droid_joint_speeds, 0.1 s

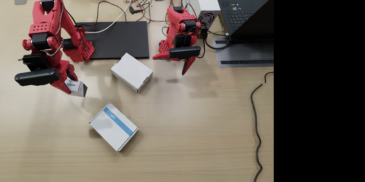R joints -7 -31 28 73 159, 179 -169 105, 34 3 -94, 90 -29 31, 38. L joints -2 -97 76 82 -93, 113 189 57, 47 3 -88, 4 100 6, 116. Camera 348 26 514, -34 2 -94, 4 100 1

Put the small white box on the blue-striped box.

[-0.76, -0.27, -0.16, 0.37, 0.01, 0.72, 0.00, 0.00, 0.00, 0.00, 0.00, 0.00]
